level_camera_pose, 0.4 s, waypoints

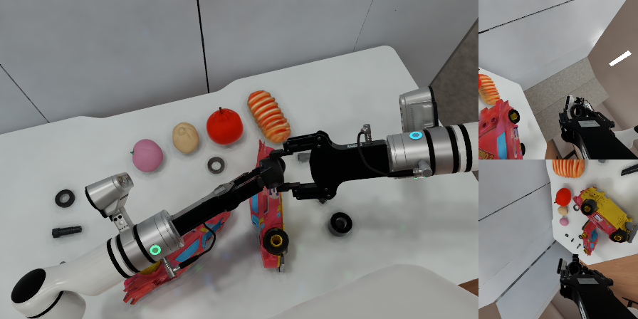R 60 464 217, -94 34 2, 22 66 -72, 45. L 31 472 213, 86 -14 49, 13 -87 -48, 57. Camera 748, 0 89 45, 100 0 0
R515616304406534502522566428045 L508618303586486549513413452057

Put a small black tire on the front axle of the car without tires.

R515616304406534502522566428000 L507618303586486549514413452054
